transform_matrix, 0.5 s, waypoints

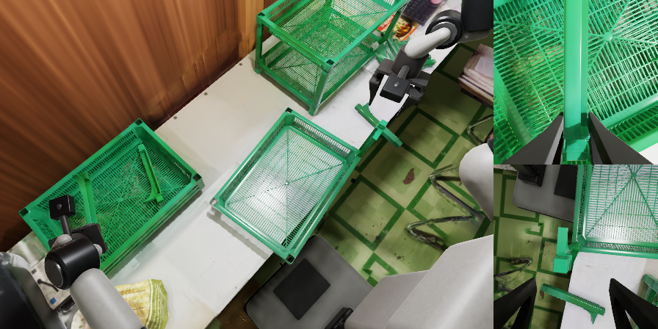R 294 -321 269, -17 30 -94, 96 25 -10, 63. L 565 369 133, 41 -20 -89, -40 -92 3, 20. Camera 216 195 861, 29 -27 -92, -68 -73 0
right matrix: -0.209 0.962 -0.173 0.294 0.918 0.254 0.304 -0.321 0.336 -0.096 -0.937 0.269; gripper: 0.063
left matrix: 0.824 -0.395 0.407 0.565 -0.340 -0.918 -0.204 0.369 0.454 0.030 -0.891 0.133; gripper: 0.020

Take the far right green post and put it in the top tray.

right matrix: -0.161 0.984 -0.069 0.277 0.925 0.175 0.336 -0.325 0.343 -0.010 -0.939 0.228; gripper: 0.065
left matrix: 0.860 -0.317 0.399 0.574 -0.283 -0.948 -0.145 0.386 0.424 0.012 -0.905 0.088; gripper: 0.000
